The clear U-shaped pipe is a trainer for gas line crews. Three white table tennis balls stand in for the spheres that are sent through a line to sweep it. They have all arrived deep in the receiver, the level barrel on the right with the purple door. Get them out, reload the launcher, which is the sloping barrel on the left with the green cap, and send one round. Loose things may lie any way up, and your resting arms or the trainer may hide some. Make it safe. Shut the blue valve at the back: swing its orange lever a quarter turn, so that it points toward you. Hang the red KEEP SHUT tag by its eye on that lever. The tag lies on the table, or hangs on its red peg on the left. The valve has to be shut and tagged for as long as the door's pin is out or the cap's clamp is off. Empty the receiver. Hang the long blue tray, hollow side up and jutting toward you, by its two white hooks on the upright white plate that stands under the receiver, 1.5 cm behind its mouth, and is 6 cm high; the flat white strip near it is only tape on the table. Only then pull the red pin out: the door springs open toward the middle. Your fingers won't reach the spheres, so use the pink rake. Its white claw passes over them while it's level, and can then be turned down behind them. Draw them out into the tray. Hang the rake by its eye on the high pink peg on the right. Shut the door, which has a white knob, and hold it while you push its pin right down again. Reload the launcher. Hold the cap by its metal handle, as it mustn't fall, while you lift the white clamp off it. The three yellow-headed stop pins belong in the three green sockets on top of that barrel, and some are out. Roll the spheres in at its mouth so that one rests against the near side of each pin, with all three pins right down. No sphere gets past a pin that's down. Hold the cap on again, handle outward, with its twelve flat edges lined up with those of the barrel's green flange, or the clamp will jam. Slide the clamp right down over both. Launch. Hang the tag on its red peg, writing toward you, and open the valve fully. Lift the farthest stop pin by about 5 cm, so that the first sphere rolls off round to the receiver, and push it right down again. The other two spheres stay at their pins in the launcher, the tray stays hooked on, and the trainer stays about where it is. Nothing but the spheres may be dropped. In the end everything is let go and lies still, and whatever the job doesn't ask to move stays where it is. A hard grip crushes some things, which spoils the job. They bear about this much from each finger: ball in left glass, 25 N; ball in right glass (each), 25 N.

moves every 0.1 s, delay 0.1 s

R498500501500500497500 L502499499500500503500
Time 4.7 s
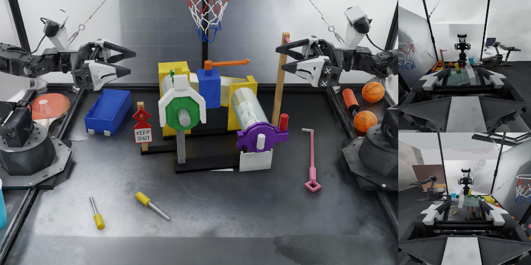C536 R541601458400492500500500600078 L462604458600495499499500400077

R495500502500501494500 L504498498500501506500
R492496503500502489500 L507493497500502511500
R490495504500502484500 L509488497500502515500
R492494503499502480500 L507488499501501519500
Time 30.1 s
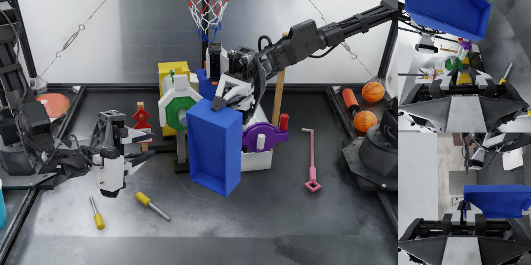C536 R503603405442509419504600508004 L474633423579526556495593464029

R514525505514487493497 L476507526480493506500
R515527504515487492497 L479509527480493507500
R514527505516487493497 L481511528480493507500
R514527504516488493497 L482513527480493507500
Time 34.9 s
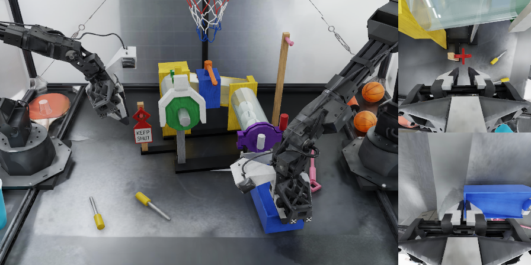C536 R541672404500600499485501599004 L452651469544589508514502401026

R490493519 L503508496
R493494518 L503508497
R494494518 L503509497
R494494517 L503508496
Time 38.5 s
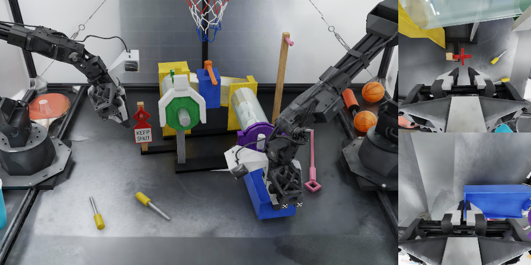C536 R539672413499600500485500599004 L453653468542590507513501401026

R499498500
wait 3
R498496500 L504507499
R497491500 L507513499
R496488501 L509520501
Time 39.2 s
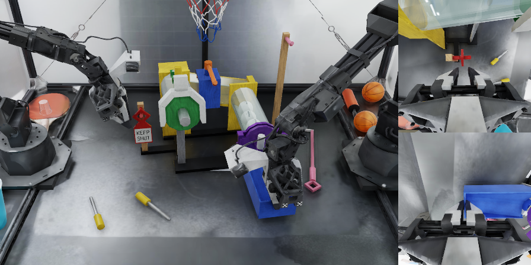C536 R539671413499600500485500599004 L454654468543590507513501401026

R496489502 L508526501
R496493500 L503520501
R497496504 L501515501
R498499508 L501514501
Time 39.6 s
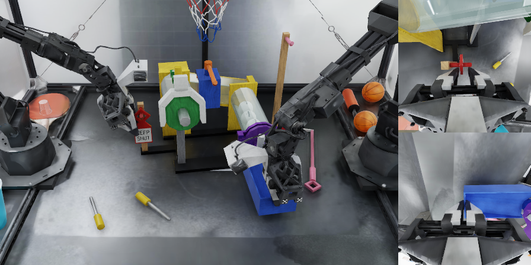C536 R539669414500600499485501599004 L458660468544590506513501401026

R498502509500500500497 L499511501
R499507510 L496508501
R498511509 L495505501500500501485
R498513509 L495504502500500501485
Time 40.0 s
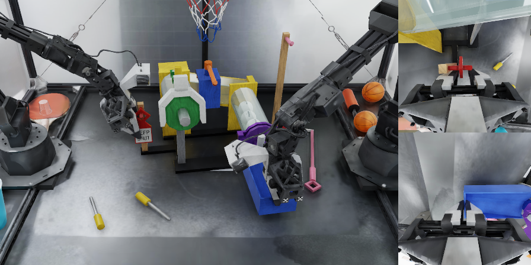C536 R539669414499600498485502599004 L459662468544590506512501401023

R498512509 L495504502500500501492
R500514508502501498497 L495504502500499501488
R501516507502501498497 L495504502500499501489
R501517506502501498497 L495504502500499501495
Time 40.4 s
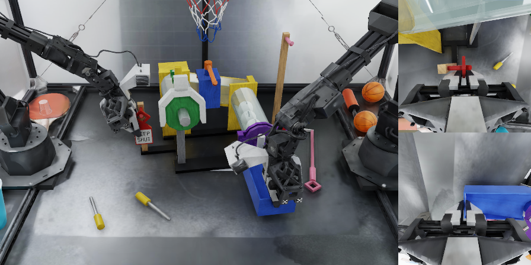C536 R539670414498600498485502599004 L459662468544590506511501401006

R501514506502501498496 L495504502500499502495
R500509507 L495504502500499502495
R499506508501500499496 L495504502
R499506508 L495504502
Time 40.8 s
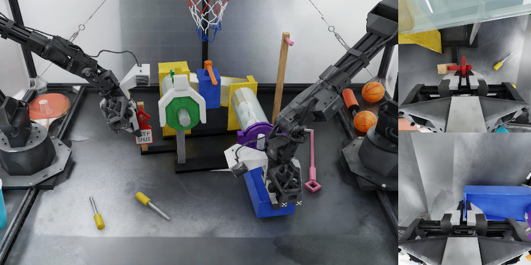C536 R539672414498600498485502599005 L459662468544590506511501401006

R499506507 L495504502
R500505505 L495504502
R501505503 L495504502
R503505501 L495503502
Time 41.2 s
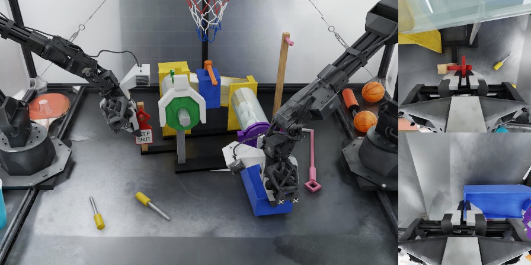C536 R537672416498600498486501599004 L459662468544590506511501401006

R502505500 L495503502
R502505500 L496503502
R502505500 L496503502
R502505500 L496503502
R502505500 L496503502
R502505500 L496503502
R502505500 L496503502
R502503500 L496503502
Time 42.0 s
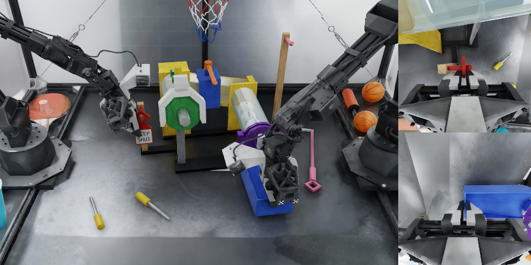C536 R538673416498600499485501599004 L459662468544590506511501401006

R502502500 L496503502
R502502500 L496503502
R502502500 L496503502
R502502500 L496503502
R502502500 L496503502
R501502500 L496503502
L496503502
L496503502
L496503502
L496503502
R501500500500501499535 L499496501500499500495
R501500501500500500535 L502489500
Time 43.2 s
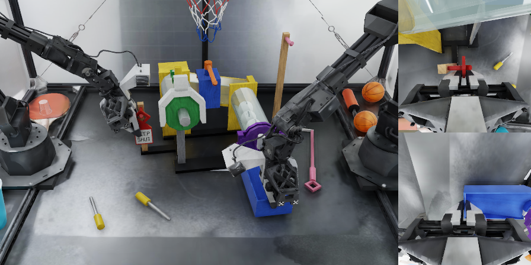C536 R538674416500600499485501599012 L459662468544590506511501401006

R499489501500500501525 L503487499
R498479500500500501507 L505486499
R496463499 L507488499
R493452498499500504500 L508489499500500496495
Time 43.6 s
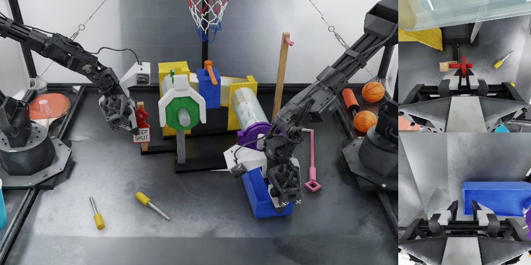C536 R540671417503600500485500599038 L458661468540591506513501401006

R492461498499500504500 L508491499500500496495
R496463505497501505500 L506493499500500497495
R499460512496501507500 L504496499
R499460515495501507500 L504498500500500499495
